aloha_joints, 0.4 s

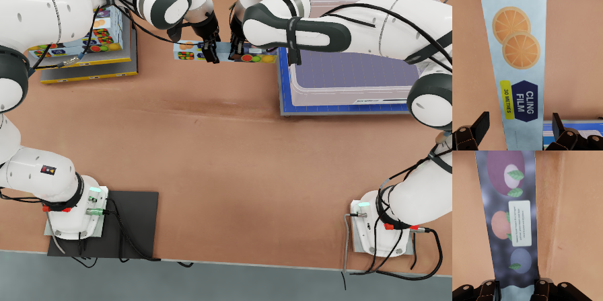R joints 27 20 22 -98 4 128 135, 443 13 275, -2 25 -97, -100 -2 1, 37. L joints -9 11 -37 -111 -6 129 -131, 437 59 282, -1 -26 -97, 100 0 -1, 80. Camera -196 -1 1142, 33 1 -94, 5 -100 0
[-0.159, 0.189, -0.653, -1.937, -0.097, 2.260, -2.292, 0.89, 0.479, 0.343, 0.390, -1.714, 0.063, 2.231, 2.359, 0.42]

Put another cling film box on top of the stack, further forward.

[-0.156, 0.233, -0.663, -1.890, -0.050, 2.258, -2.335, 0.89, 0.483, 0.348, 0.385, -1.693, 0.059, 2.225, 2.361, 0.00]
